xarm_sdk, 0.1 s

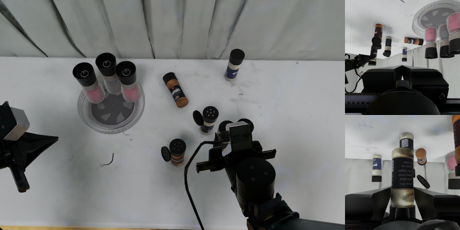R 379 -112 137, 89 19 -42, -20 98 1, 37. L 327 252 222, 48 -71 -52, 81 59 -5, 0. Camera 149 1 719, 44 2 -90, 3 -100 -1
right.set_servo_cartesian([378.8, -112.0, 137.2, 179.1, 65.3, -169.0])
right.set_gripper_position(380)
left.set_servo_cartesian([327.0, 251.8, 221.9, -174.6, 58.6, 130.5])
left.set_gripper_position(0)

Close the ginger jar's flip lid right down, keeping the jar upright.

right.set_servo_cartesian([377.9, -102.5, 158.7, 180.4, 64.4, -160.1])
right.set_gripper_position(191)
left.set_servo_cartesian([349.1, 231.5, 213.2, -176.1, 60.8, 122.1])
